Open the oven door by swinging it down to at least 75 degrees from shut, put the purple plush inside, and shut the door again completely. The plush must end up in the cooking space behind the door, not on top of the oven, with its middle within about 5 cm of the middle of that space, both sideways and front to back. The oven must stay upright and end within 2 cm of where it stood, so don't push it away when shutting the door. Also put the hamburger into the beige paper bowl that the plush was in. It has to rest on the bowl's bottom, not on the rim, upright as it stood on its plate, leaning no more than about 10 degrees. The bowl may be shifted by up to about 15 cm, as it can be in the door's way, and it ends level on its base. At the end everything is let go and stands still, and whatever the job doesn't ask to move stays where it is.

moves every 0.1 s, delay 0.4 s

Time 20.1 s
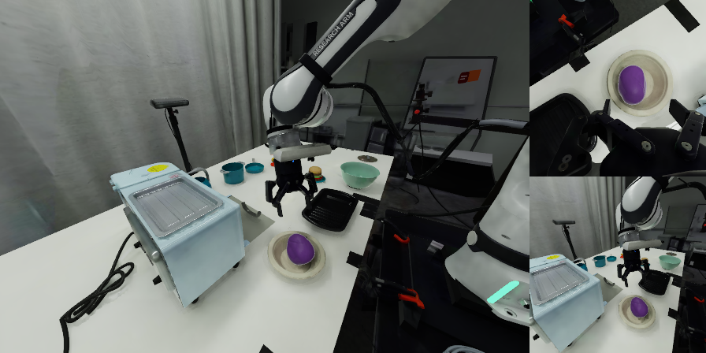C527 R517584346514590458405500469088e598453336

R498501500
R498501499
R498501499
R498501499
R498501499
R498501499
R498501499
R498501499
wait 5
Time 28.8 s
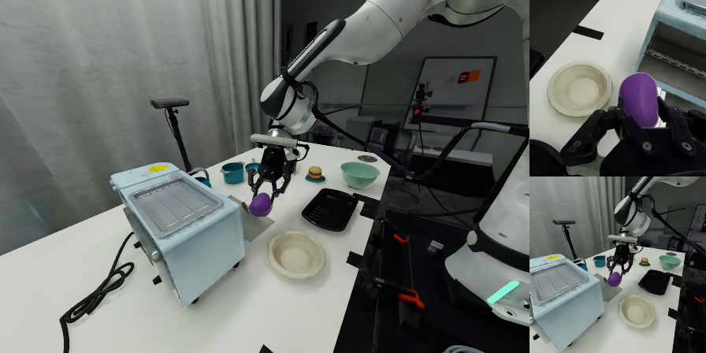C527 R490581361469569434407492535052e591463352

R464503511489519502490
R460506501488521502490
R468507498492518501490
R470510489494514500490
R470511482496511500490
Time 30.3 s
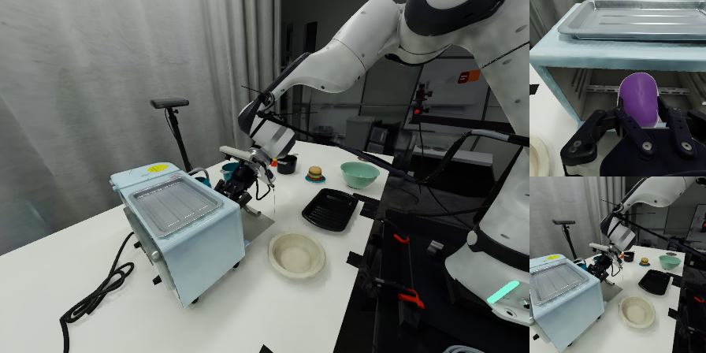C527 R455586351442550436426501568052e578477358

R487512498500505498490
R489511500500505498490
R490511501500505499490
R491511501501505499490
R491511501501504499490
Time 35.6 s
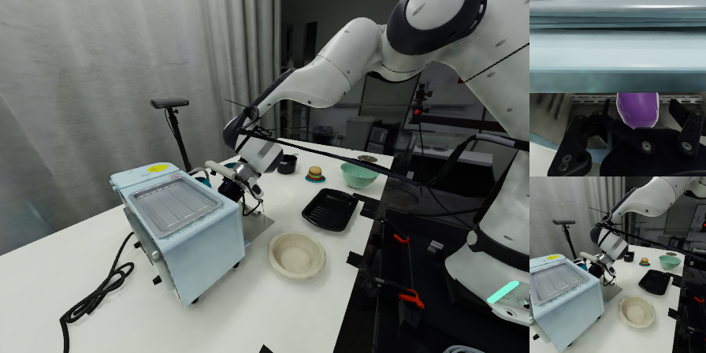C527 R446594344440551439429501570088e572484358

R531489526
R537488527
R539488525
R535490518500498498500
R532492514500497498500
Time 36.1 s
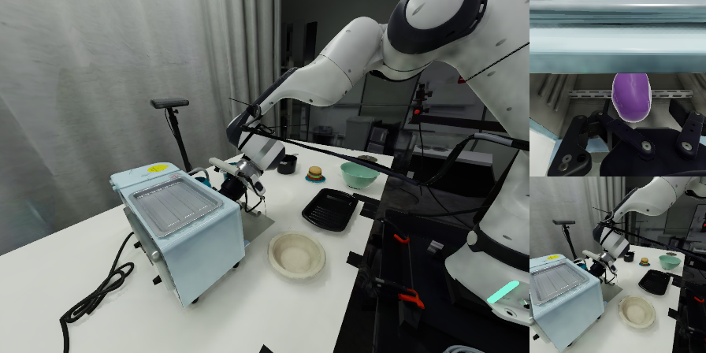C527 R449592351438551440430500572088e574483359

R528493509500497498500
R525495506500496498500
R523496505500496498500
R521497503501497498500
R519498502501497498500
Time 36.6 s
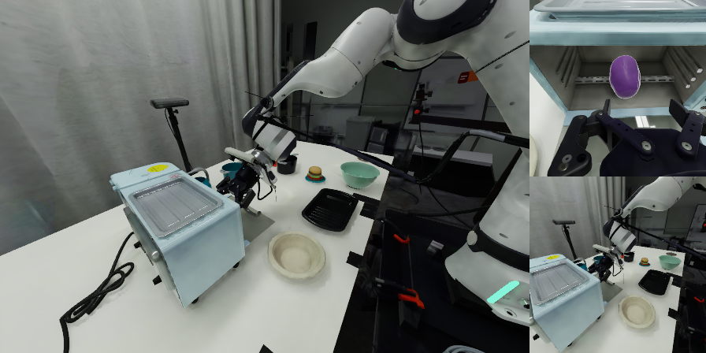C527 R458588362437550440431500572088e580478361

R518498501501497498500
R517498500500497498500
R517498501500497498500
R517499500500497498500
R515500498500497498500
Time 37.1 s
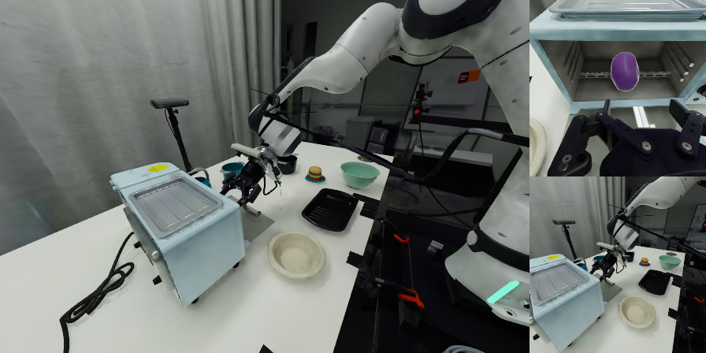C527 R462587365437550440431500572088e583476362

R513500496500496498500
R511501495500496498500
R510501495500497498500
R509501495500497498500
R509501495500497498500
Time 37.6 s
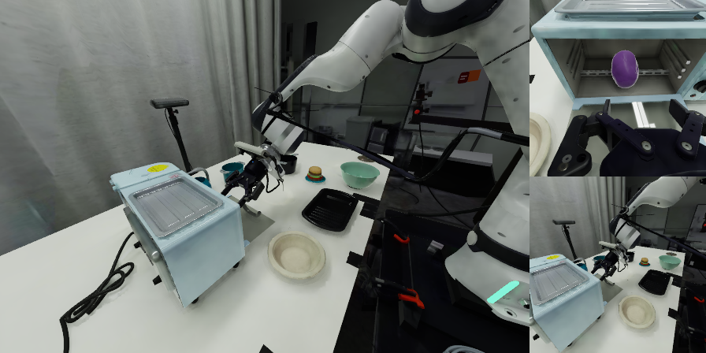C527 R464586367437550440431500572088e584475362

R508500496
R505499498
R503499499
hold
hold
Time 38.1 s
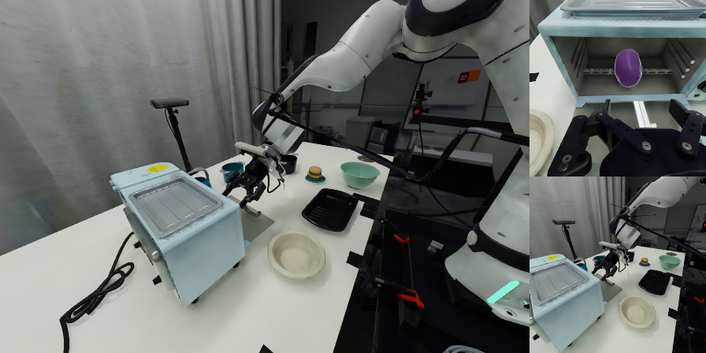C527 R466586366439550439429500570088e584475362

hold
hold
hold
R513504505500500500460
R527508509500500501460
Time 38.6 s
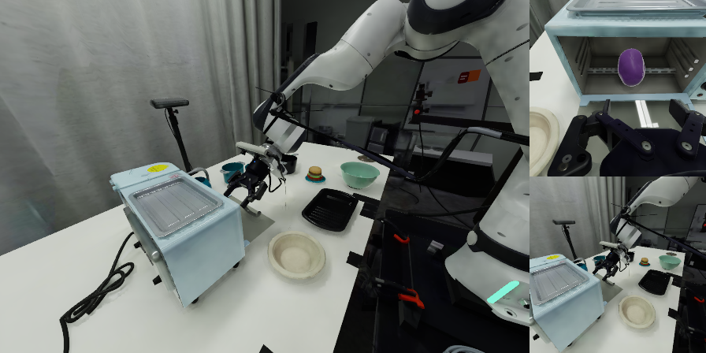C527 R467586365440551438429501570088e585474361

R539510513500500501460
R533508511500500502460
R535507512501500502460
R536507511501499502460
R540508511501499503460
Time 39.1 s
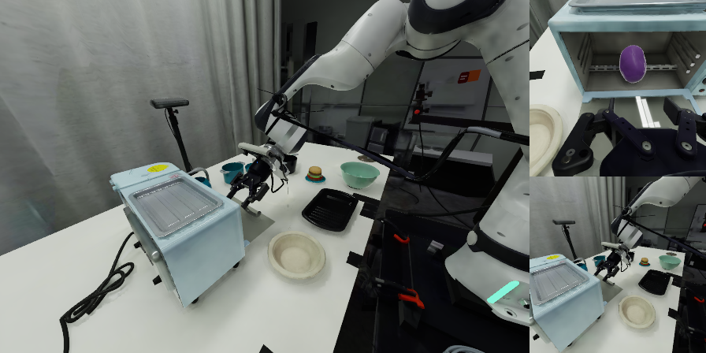C527 R472588367440551438429503571066e586473362

R531505508501499503463
R532509507501499503472
R533513507501499502482
R535517507502499502491
R532526503502499502500
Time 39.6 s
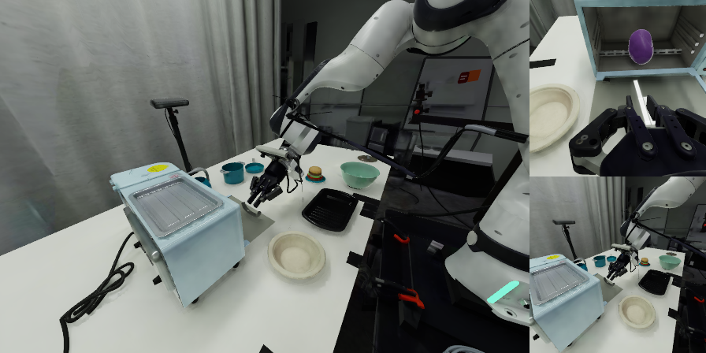C527 R486592372440550438430504571019e591472364

R528533499502499503500
R519532496501499503500
R503529489501499503500
R489525484501500503500
R476518480502500503500
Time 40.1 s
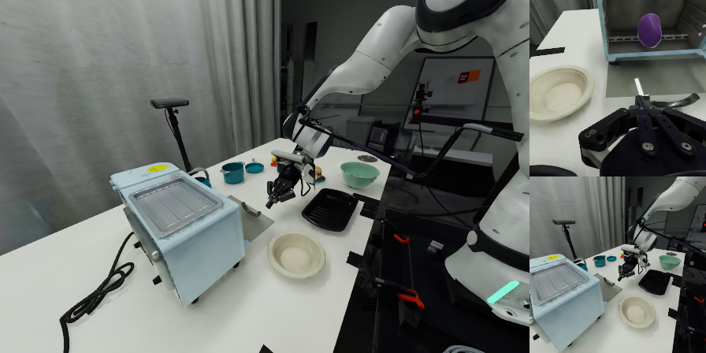C527 R499599374440551438430504571000e594472366

R468513477503501503500
R468495481503502502500
R472479486504502502500
R475462490503503502500
R476447490503503501500
